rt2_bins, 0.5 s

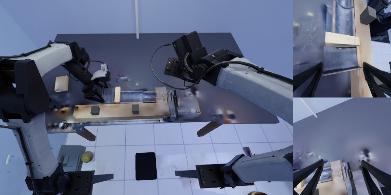R 389 -155 177, 63 -4 -77, -26 -95 -17, 91. L 364 188 56, -28 -54 -79, -94 0 34, 97. Camera 26 12 612, 48 -4 -87, -5 -100 2

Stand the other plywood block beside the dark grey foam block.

0 128 128 128 128 128 128 17 133 135 152 128 123 130 2
